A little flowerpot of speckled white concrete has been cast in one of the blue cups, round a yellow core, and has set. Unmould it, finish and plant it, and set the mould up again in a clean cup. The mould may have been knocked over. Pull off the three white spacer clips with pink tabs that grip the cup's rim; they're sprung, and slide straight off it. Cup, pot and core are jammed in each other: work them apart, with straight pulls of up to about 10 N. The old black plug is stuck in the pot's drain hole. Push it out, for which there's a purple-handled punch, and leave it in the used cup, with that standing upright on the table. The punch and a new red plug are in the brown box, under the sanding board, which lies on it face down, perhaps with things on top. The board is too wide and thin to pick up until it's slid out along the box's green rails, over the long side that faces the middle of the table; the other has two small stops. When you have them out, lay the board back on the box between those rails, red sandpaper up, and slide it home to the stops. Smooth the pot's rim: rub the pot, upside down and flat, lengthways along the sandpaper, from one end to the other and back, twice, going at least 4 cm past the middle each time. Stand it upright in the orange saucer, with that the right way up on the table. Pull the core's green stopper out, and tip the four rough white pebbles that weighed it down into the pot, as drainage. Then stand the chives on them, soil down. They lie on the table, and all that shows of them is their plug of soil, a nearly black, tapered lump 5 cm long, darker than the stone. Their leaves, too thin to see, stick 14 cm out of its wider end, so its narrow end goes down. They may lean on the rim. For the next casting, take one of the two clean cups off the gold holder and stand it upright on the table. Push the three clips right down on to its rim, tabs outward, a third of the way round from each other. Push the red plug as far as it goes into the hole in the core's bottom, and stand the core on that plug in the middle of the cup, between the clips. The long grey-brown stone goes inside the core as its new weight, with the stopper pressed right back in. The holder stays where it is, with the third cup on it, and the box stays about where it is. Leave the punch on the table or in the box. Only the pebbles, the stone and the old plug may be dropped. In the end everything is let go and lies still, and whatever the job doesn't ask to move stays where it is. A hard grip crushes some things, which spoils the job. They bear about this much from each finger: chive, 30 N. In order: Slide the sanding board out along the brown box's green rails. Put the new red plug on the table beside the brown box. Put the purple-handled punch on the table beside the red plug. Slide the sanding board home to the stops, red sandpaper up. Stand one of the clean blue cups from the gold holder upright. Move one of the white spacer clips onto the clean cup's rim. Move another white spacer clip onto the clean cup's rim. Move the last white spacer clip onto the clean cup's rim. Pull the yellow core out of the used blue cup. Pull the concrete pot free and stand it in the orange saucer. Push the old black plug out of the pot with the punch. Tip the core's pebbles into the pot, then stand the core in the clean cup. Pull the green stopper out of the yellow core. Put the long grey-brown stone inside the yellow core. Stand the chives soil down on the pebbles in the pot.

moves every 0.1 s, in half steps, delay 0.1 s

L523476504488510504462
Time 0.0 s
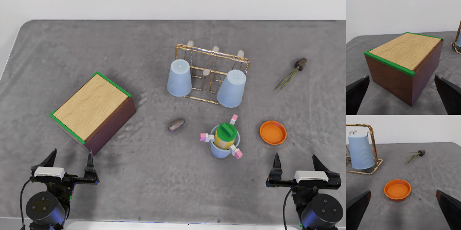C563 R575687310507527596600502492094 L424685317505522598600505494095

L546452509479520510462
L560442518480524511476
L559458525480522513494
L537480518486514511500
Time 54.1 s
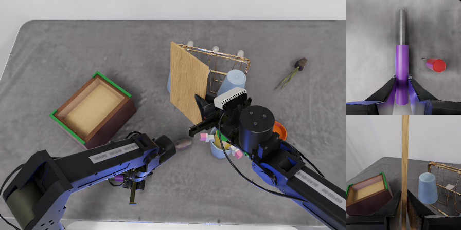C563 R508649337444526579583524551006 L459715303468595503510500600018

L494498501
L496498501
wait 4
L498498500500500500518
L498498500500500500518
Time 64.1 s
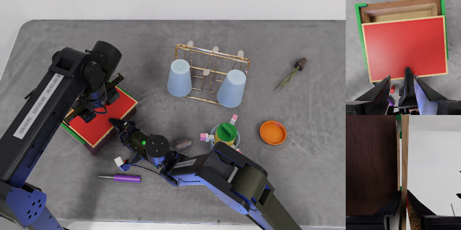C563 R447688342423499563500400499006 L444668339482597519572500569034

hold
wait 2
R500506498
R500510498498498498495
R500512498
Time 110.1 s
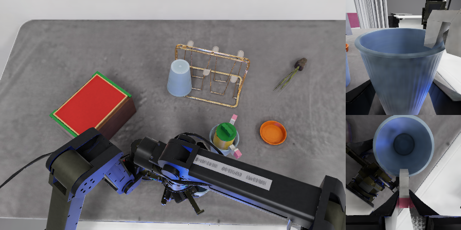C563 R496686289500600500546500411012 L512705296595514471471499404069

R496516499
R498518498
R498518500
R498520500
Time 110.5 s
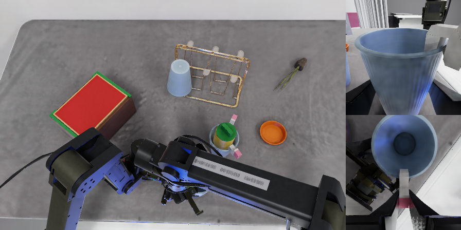C563 R495688289500600500546500411012 L512705296595514471471499404069

R498518498
R498512498
R498506498
R498506498
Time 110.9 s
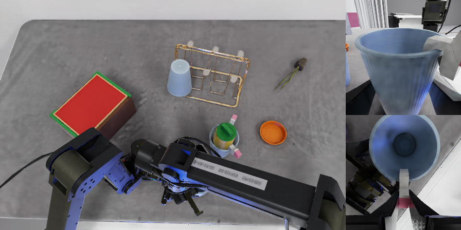C563 R496690290500600500546500411012 L512705296595514471471499404069

R500506498
R500504498
R498504498
R500504498
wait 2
R500500500500500500521
R500500500500500500521
R500498500500500500516
R501490504
R502454502
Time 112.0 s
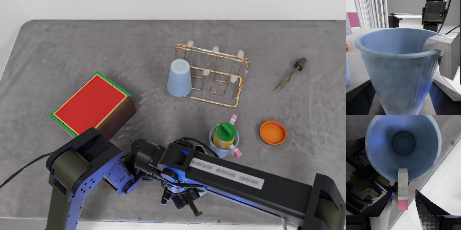C563 R495691289500600499547499411031 L512705296595514471471498404069

R502416502
R516408510502488498500
R531420513501476496500
R542452523501464496500
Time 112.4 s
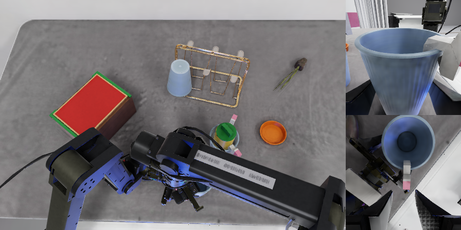C563 R496677291499600499552500415032 L512705296595514471471498404069

R545474527501458496500
R543486529502454498500
R541488528502452500500
R541490528504452499500
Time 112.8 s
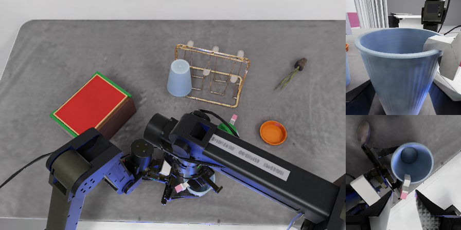C563 R503675297500600498573499431032 L512705296595514471471498404069

R541492528504452499500
R541492528504452499500
R541492528504452501500
R541490526504452501500
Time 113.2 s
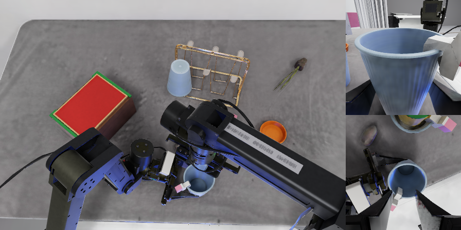C563 R511675301501600498589498455032 L512705296595514471471498404069

R538488524504452501500
R538488522504452499500
R540488522504452499500
R542486519504454499500
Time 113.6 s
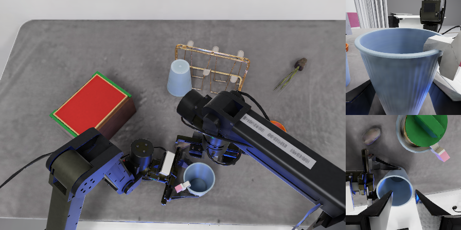C563 R517674305500600498598499479032 L512705296595514471471498404069

R543486517504454499500
R543486515504452499500
R543484515504452499500
R543484513504452499500
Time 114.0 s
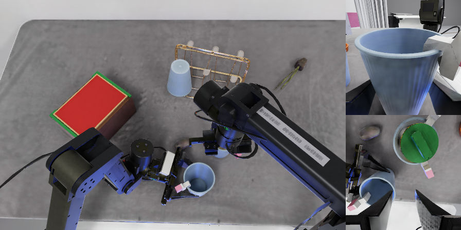C563 R525673309500600498600500507032 L512705296595514471471498404069

R544486511504452499500
R544492511504452499500
R538498510504456499500
R524498508504468501500
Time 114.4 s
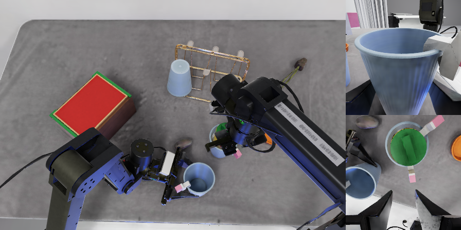C563 R533673310501600498594500535032 L512705296595514471471499404069

R512502508504480501500
R505508507504490501500
R505510505504494501500
R503506506507494503500
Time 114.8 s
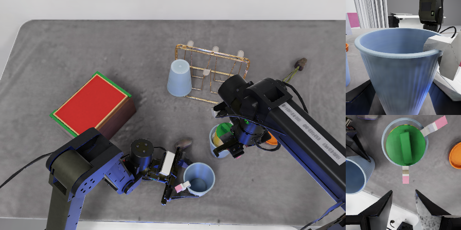C563 R536676311502600497589500546032 L512705296595514471471499404069

R503504506507494503500
R503504508504494501500
R503506508504496501500
R501502506504496501500
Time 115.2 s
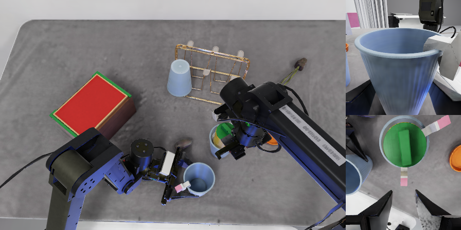C563 R537678311501600498587500549032 L512705296595514471471499404069

R499496504
R499492504
R499492504
R499492504
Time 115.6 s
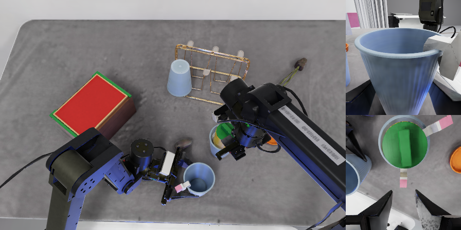C563 R537679311501600498587500550032 L512705296595514471471499404069

R499492504
R499494504
R499494504
R498496502
hold
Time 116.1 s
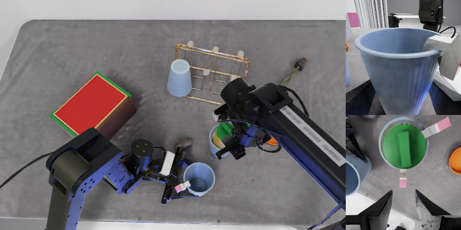C563 R537678312501600500587500550032 L512705296595514471471499404069

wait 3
R500516500
R500532500500502502500
R498538502
R496532503
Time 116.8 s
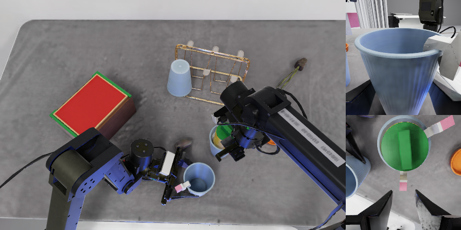C563 R537682312501600500587499550032 L512705296595514471471499404069

R498526502
R500518500
R498514500
R498516500
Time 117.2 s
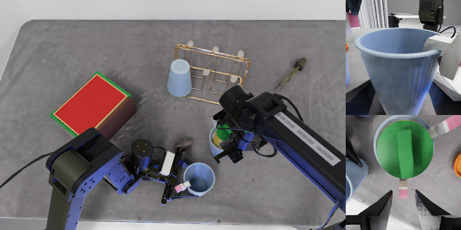C563 R537686312500600501587499550032 L512705296595514471471499404069

R500518500
R500520500
R500520500
R500516498
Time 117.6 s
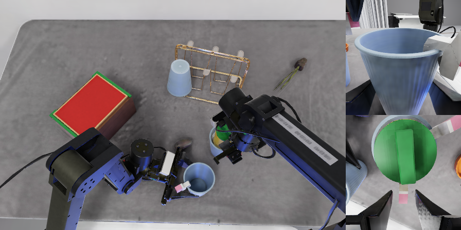C563 R537688312500600501587499550032 L512705296595514471471499404069

R500508498
R500506498
R500504498
R500504498
R500504498
R500504498
hold
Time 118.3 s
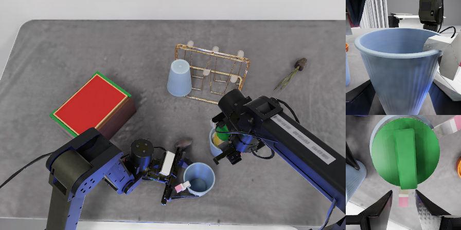C563 R537689312500600500587500550032 L512705296595514471471499404069

hold
hold
hold
R500500500500502500468
R500500500500502500468
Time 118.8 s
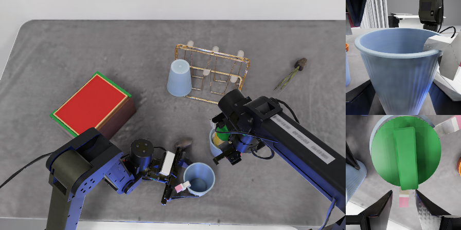C563 R537690312500600500587500549025 L512705296595514471471499404069

R500500500500500500482
R500500500500500500490
R500500500500500500490
R500500500500500500490
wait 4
R502478500
R502458498
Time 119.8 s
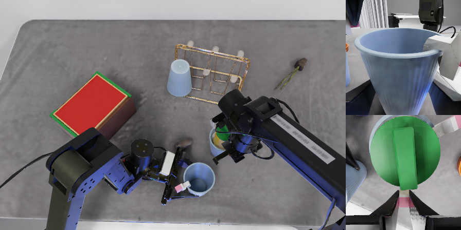C563 R537689312500600500587500549011 L512705296595514471471499404069

R501440469500492500490
R500434439500484500490
R480454430500470498490
R460478440500460498490
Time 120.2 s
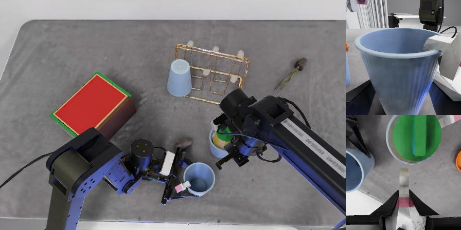C563 R536679305499600501584500555011 L512705296595514471471499404069

R451488447500456498490
R457484448500458498490
R476486465500472498490
R483494468502476500490
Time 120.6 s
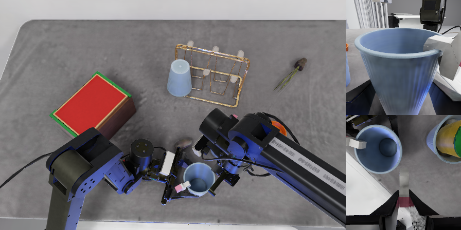C563 R526677294500600499565501576012 L512705296595514471471499404069

R482498466502476500490
R482500464502476500490
R491500481502486500490
R497508494502492500490
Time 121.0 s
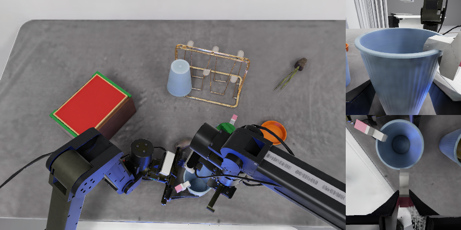C563 R523677289500600499556500583012 L512705296595514471471499404069

R500516500
R498518500
R498514500
R498512500
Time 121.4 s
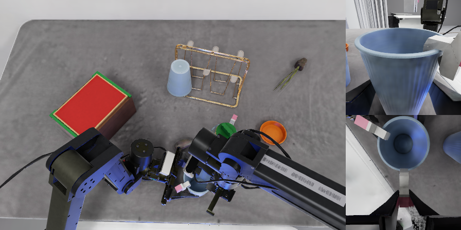C563 R523680288501600499554500584012 L512705296595514471471499404069

R498512502
R498512502
R500510502
hold
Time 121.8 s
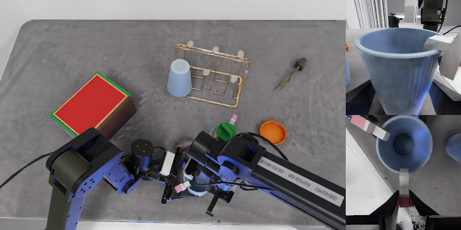C563 R523683288501600499554500584012 L512705296595514471471499404069

hold
hold
hold
hold
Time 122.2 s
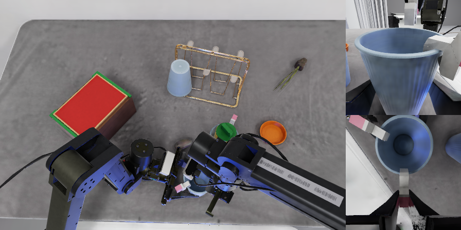C563 R523683288500600500554500584012 L512705296595514471471499404069

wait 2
R500502500
R500506500
R500514500
R500520500
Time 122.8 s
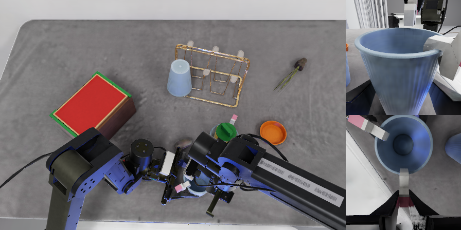C563 R523685288500600500554500584012 L512705296595514471471499404069

R500514500
R498512500
R500514500
R500516500
